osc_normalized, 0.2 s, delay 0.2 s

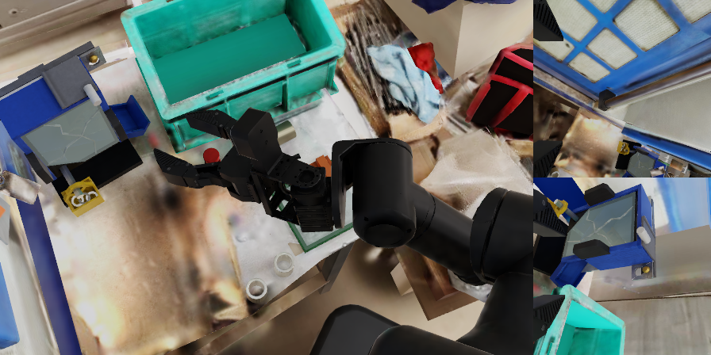R 479 -257 169, 92 -5 -39, -11 -98 -14, 70. L 265 227 540, 56 -11 -82, -18 -98 1, 108. Camera 178 19 1032, 16 -31 -94, -88 -47 0

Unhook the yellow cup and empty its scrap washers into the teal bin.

[0.110, 0.107, -0.109, 0.027, 0.044, -0.099, -0.30, 0.000, 0.000, 0.000, 0.000, 0.000, 0.000, -1.00]
